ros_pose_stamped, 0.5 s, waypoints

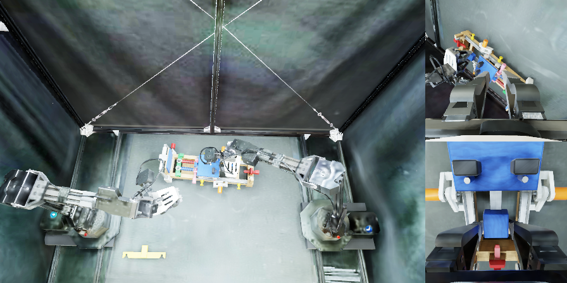R 224 -83 74, 0 1 -100, 100 -9 0, 33. L 34 123 244, 34 -47 -82, -29 77 -56, 17. Camera -215 28 1236, 44 -2 -90, 1 -100 3
right_pose: {position: {x: 0.2237, y: -0.0825, z: 0.0738}, orientation: {x: -0.740, y: -0.673, z: -0.002, w: 0.003}}
right_gripper: {position: 0.0334}
left_pose: {position: {x: 0.0342, y: 0.1232, z: 0.2437}, orientation: {x: -0.193, y: 0.933, z: -0.276, w: 0.124}}
left_gripper: {position: 0.0172}

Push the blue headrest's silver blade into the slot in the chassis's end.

right_pose: {position: {x: 0.2240, y: -0.0773, z: 0.0744}, orientation: {x: -0.742, y: -0.670, z: -0.005, w: 0.008}}
right_gripper: {position: 0.0201}
left_pose: {position: {x: 0.0346, y: 0.1232, z: 0.2437}, orientation: {x: -0.194, y: 0.933, z: -0.277, w: 0.124}}
left_gripper: {position: 0.0176}
